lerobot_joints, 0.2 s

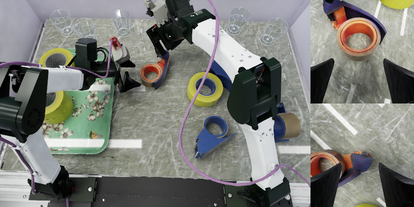R joints 28 138 126 -39 -12 -13, 509 0 106, 44 47 -76, 72 -69 -1, 64. L joints -11 114 57 21 58 30, 408 102 65, 28 -90 -33, -95 -30 2, 86. Camera -1 2 731, 40 3 -92, 3 -100 -2
{"right_j1.pos": 27.9, "right_j2.pos": 137.7, "right_j3.pos": 126.1, "right_j4.pos": -39.2, "right_j5.pos": -11.8, "right_j6.pos": -13.2, "right_grip.pos": 74, "left_j1.pos": -10.6, "left_j2.pos": 113.8, "left_j3.pos": 56.5, "left_j4.pos": 21.1, "left_j5.pos": 57.8, "left_j6.pos": 30.4, "left_grip.pos": 100}

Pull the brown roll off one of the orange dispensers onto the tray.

{"right_j1.pos": 27.9, "right_j2.pos": 137.7, "right_j3.pos": 126.1, "right_j4.pos": -39.2, "right_j5.pos": -11.9, "right_j6.pos": -13.2, "right_grip.pos": 75, "left_j1.pos": -13.3, "left_j2.pos": 117.0, "left_j3.pos": 56.7, "left_j4.pos": 29.4, "left_j5.pos": 54.1, "left_j6.pos": 25.2, "left_grip.pos": 99}
